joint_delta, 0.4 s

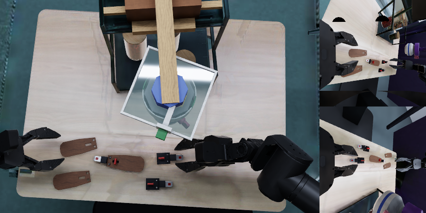R joints -9 -41 53 -107 3 23 47, 258 -2 50, -8 64 -76, 99 11 -1, 37. L joints -9 74 -62 -68 34 -36 -42, 261 351 59, 18 -69 -70, -97 -26 1, 64. Camera 167 53 1206, 20 1 -98, 6 -100 0

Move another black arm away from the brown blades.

R497532516545513486485499 L500500500500500500500499
